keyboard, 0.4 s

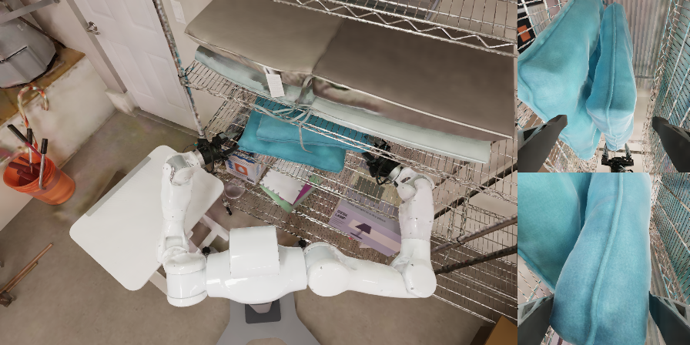R 415 891 629, -53 11 84, -8 -99 8, 80. L -114 875 641, 82 10 56, 9 -99 5, 88. Camera 1230, -2 87 49, 100 2 0

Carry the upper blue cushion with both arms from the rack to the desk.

R> x40 L> d57 f8 w30 k1 e2
